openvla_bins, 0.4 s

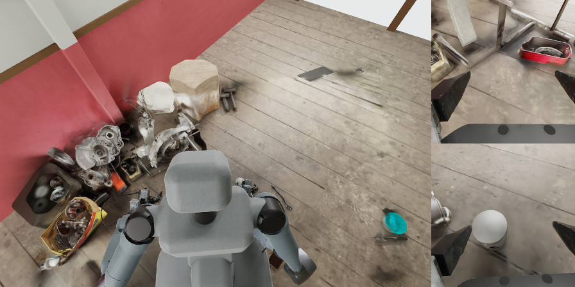R 199 259 1446, 12 -27 95, 99 9 -10, 101. L -368 278 1332, 18 -39 91, 98 15 -13, 101. Camera 1510, -2 -51 -86

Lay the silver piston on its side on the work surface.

112 135 142 135 135 142 255 128 128 128 128 128 128 255
